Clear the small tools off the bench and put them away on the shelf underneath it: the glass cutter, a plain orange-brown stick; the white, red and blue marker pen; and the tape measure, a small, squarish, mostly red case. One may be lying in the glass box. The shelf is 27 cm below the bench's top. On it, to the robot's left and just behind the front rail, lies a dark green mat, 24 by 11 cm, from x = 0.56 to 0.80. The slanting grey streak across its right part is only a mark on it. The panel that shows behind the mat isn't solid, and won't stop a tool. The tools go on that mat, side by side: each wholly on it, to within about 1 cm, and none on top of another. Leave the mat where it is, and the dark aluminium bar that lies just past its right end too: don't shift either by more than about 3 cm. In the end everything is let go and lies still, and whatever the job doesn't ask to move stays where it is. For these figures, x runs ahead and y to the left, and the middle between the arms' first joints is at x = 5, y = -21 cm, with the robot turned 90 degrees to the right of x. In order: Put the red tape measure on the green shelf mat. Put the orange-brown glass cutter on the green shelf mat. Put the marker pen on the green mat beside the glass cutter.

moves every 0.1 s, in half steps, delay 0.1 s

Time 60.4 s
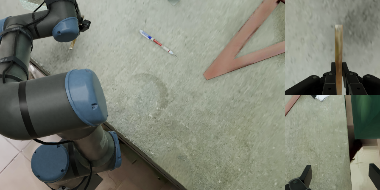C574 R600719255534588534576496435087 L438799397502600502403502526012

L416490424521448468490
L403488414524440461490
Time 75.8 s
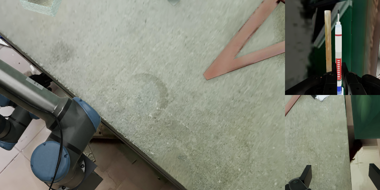C574 R600719255534588534576496435087 L402879385545571554454570446010

L503510501
L502504499
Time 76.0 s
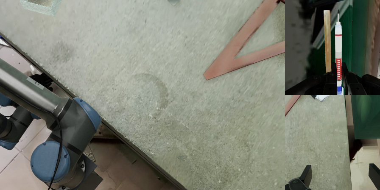C574 R600719255534588534576496435087 L403881386545571554454570446010

hold
hold
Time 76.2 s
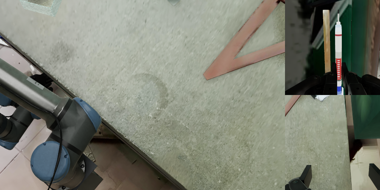C574 R600719255534588534576496435087 L403881386545571554454570446010

L501498497499500498514
L500496496499500498508
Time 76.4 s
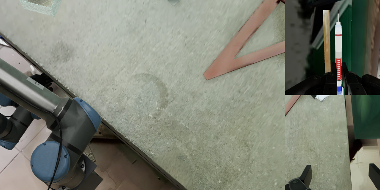C574 R600719255534588534576496435087 L403881386545571554454570446010

L496492493500500500513
L494490494501500502506
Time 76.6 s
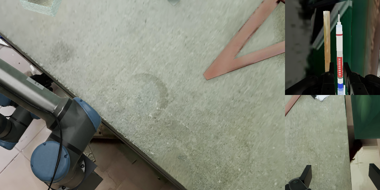C574 R600719255534588534576496435087 L403881385546571553454570446018

L490490490500500500510
L488488486500500500508
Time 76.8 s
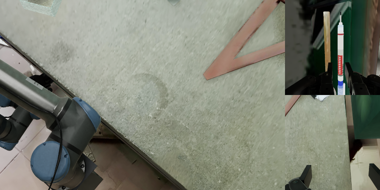C574 R600719255534588534576496435087 L403880385545571554454570446022

L472488467500500500510
L459486452
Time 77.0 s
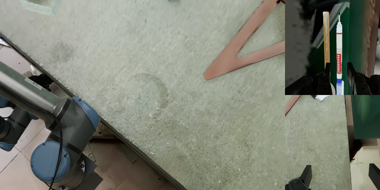C574 R600719255534588534576496435087 L401879383546571554454570446029

L438474431
L431462419
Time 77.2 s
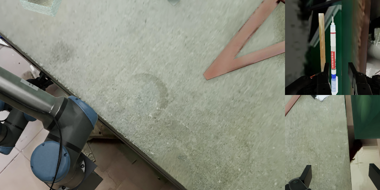C574 R600719255534588534576496435087 L397877378546571554454570446032

L430450418
L433448423
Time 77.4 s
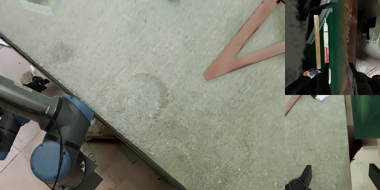C574 R600719255534588534576496435087 L391874371546571554454570446033

L452458444
L467470461
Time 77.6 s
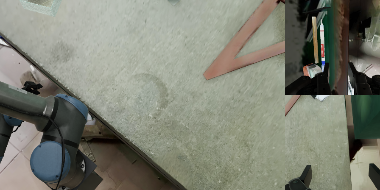C574 R600719255534588534576496435087 L385869364546571554454570446033

L488486484
L494494494
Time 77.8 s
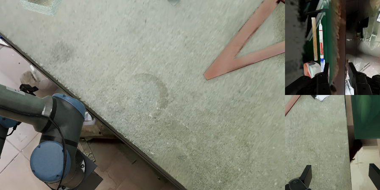C574 R600719255534588534576496435087 L383867361545571554454570446032

hold
hold
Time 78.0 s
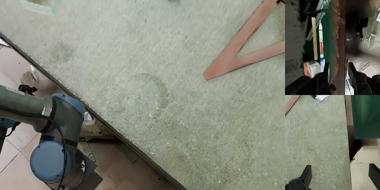C574 R600719255534588534576496435087 L382866361545571554454570446032

hold
hold
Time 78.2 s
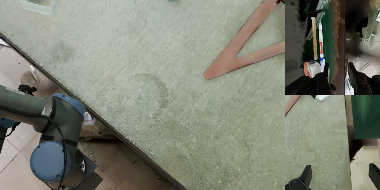C574 R600719255534588534576496435087 L382866361545571554454570446032

hold
hold
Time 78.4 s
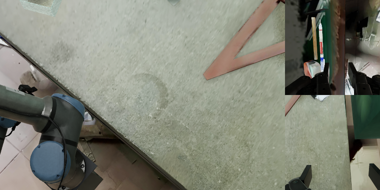C574 R600719255534588534576496435087 L382866361545571554454570446032

hold
hold
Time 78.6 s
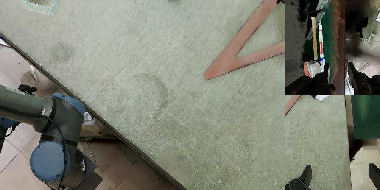C574 R600719255534588534576496435087 L382866361545571554454570446032

hold
hold
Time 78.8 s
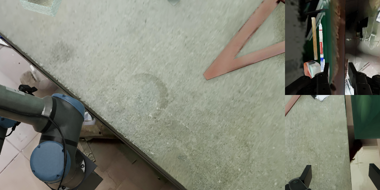C574 R600719255534588534576496435087 L382867361545571554454570446032

hold
hold
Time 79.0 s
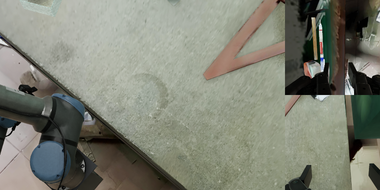C574 R600719255534588534576496435087 L382867361545571554454570446032

done
